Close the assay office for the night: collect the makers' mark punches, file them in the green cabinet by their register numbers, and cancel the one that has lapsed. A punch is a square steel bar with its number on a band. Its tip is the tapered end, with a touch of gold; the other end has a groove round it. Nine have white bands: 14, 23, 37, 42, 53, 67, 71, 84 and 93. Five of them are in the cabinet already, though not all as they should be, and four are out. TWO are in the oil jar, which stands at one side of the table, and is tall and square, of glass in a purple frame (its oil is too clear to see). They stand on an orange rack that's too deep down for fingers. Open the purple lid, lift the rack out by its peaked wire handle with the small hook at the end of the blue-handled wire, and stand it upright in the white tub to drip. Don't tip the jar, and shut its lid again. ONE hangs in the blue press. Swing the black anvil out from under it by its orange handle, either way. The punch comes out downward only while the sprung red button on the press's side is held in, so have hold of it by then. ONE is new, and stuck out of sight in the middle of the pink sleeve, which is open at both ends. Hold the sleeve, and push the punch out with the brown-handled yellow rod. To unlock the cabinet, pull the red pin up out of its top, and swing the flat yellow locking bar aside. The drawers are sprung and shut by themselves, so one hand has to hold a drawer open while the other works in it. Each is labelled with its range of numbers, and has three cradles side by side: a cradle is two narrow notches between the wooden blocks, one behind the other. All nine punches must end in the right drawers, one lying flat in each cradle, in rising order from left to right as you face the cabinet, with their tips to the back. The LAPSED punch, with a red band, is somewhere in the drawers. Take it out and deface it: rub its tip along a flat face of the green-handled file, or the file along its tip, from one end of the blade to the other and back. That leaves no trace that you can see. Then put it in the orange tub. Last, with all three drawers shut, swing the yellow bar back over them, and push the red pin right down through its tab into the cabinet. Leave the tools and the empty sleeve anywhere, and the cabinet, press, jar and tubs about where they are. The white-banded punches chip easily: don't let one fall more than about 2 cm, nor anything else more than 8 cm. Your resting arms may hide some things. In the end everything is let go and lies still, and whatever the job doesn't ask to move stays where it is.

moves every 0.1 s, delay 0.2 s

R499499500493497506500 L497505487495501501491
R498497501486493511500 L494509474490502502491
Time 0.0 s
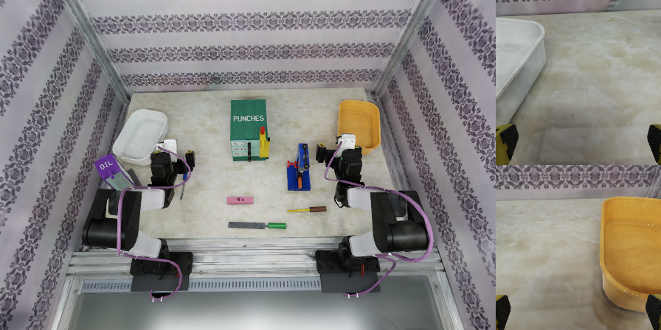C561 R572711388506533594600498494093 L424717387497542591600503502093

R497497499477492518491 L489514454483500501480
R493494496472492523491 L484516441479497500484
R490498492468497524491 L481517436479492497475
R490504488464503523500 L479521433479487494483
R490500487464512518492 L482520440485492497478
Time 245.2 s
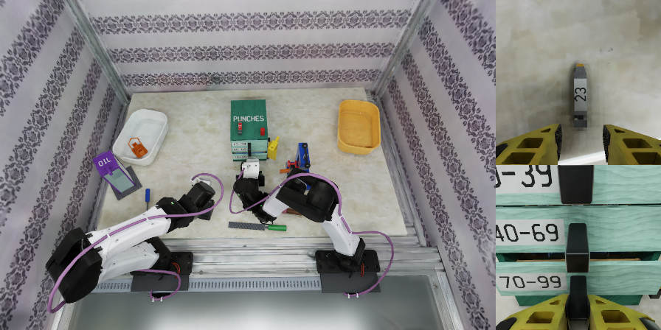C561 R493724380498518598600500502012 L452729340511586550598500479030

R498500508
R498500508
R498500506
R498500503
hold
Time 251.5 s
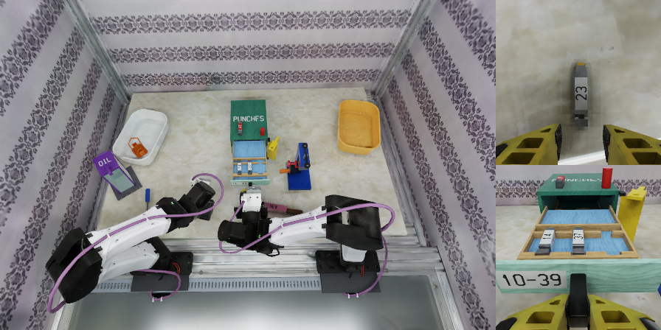C561 R493706343498519598600500502012 L452729339510586550598500479030

hold
hold
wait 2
L500486503501494496500
L500473506501487493500
L502456510500480488500
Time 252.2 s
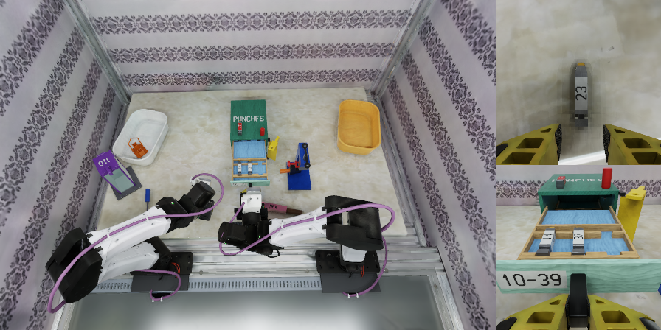C561 R493706342498519598600500502012 L452729339510586550598500480030

L506442515499476483500
L512435521500471475500
L517437522500469469500
L531439526503473469496
L543440531506477472500
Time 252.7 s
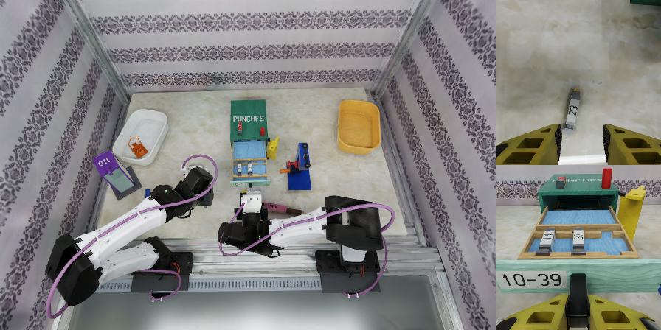C561 R493706342498519598600500502012 L454712346512584553598483505030

L551454529506497496495
L553466524507515518500
L553477519505521530500
L549486515504521534500
L542495512502510524500
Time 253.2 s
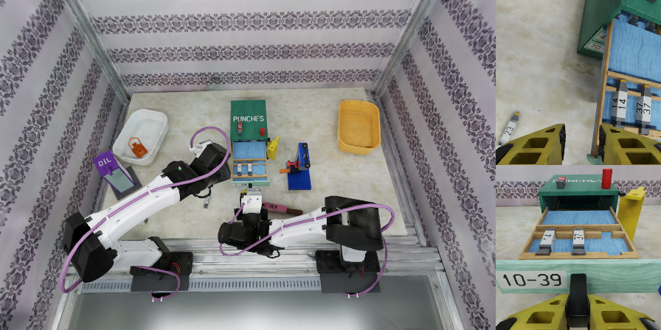C561 R493706342498518598600500502012 L469696356517579559593467517025

L535503509500501514500
L524513506498499507500
L520520505497501503500
L513513502
L511504501
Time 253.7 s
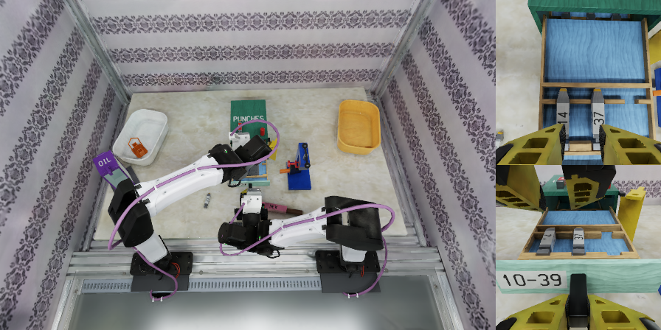C561 R493706342498518598600500502012 L488698362504583556600494502025

L511498500501502498500
L511497500501502497500
L511497500501501497500
L510497500501501497500
L509497501501501498500
L507496501
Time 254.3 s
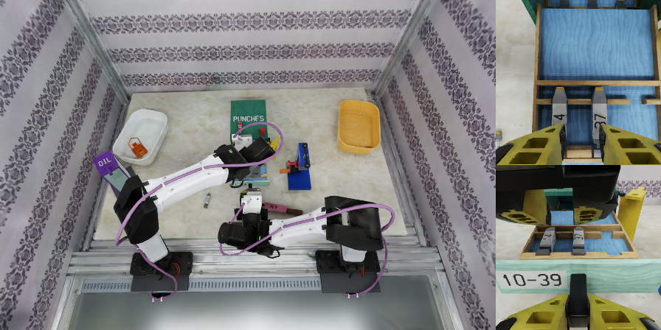C561 R493706342498518598600500502012 L489701362502584554600496502025

L504497502
L502498501
hold
hold
hold
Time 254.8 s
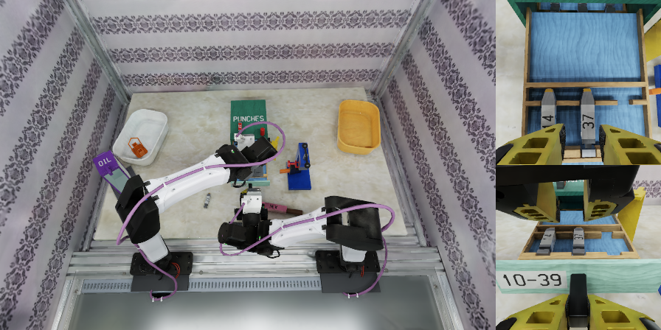C561 R493706342498518598600500502012 L492700362504584555600495501025

L502507500499499502500
L504514500497498504500
L504518500497498505500
L500519499496498506500
L497516499497499505500
L496512499498499505500
L495508499498500504500
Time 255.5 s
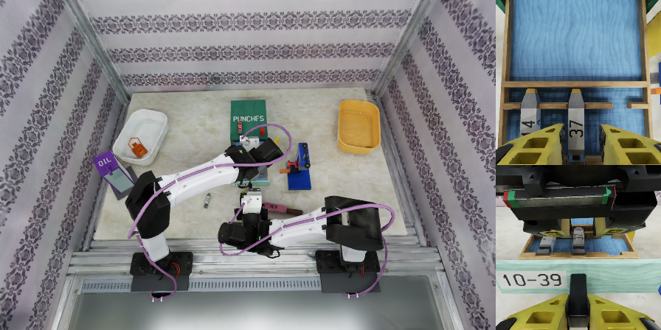C561 R493706342498518598600500502012 L494705363501585552600498502025

L495505499499500503500
L495502499
L495502499
L495501499
L495501499
L495502499
L495501499
L496501499
L496502499
L496501499
L496501499
L496501499
L496501499
L497501500
L498501500
L498501500
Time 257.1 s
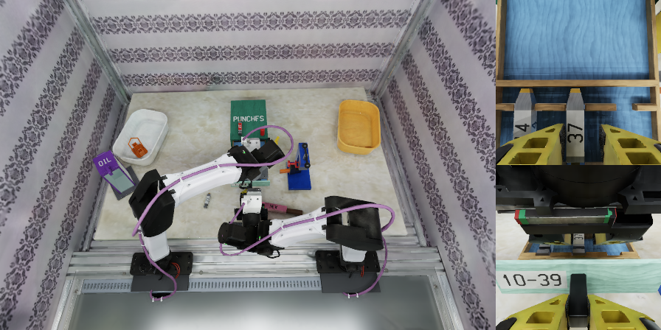C561 R493706342498518598600500502012 L494707363499586551600500502025

L498501500
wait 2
L499501500500500501476
L499501499500500500476
L501501499499500499490
L501501499499500499490
L502501499499500499490
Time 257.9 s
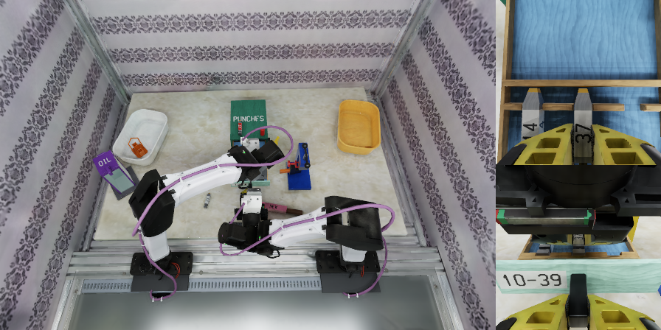C561 R493706342498518598600500502012 L493707363497586552600502502012

L500494498497500499490
L498487497495500498490
L498478493492500499490
L500468489489500499490
L507467478480501497490
L514475468470501494490
L517490469468500495490
L517499472468498496490
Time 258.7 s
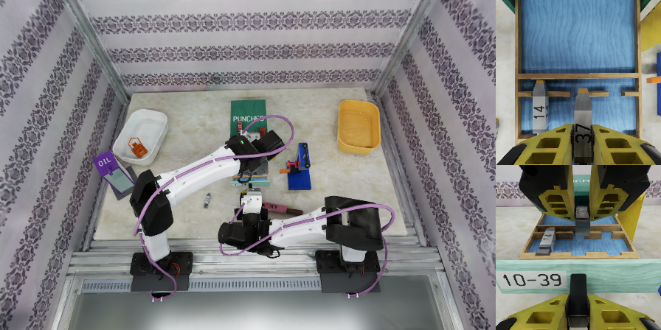C561 R493706342498518598600500502012 L495698361501590543600499501012

L512510485478498499490
L510515497488497500490
L506515503495497501490
L506512508498497501490
L506509508500497501490
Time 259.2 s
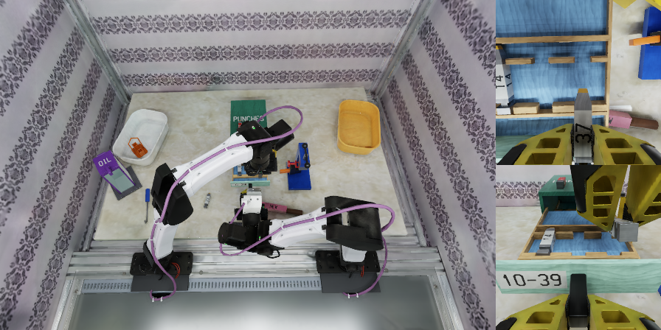C561 R493706342498518598600500502012 L502700356503598518600497500012

L506507509502498502490
L505502508502498501490
L505498508503498499490
L504495507503498498490
L504495506503498498490
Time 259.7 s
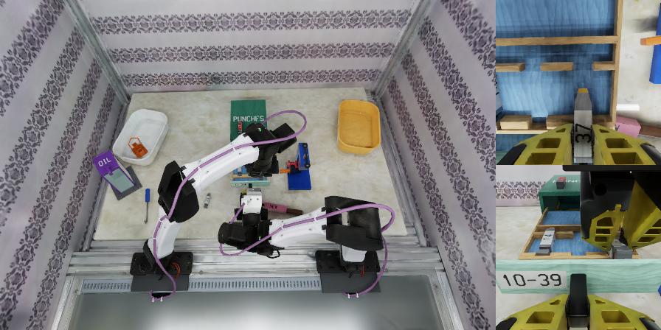C561 R493706342498518598600500502012 L502705356499599516600501501012

L504495506503498498490
L504495506503498498490
L504495506502498498490
L505495505502498498490
L504497504
L501501502
L500504500
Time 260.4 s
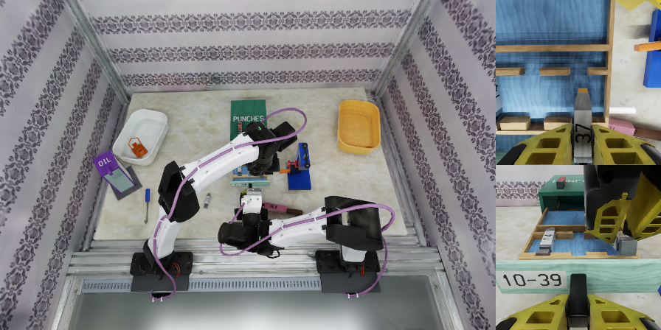C561 R493706342498518598600500502012 L503703358500598519600499502012

L499503500
hold
hold
hold
L499503502
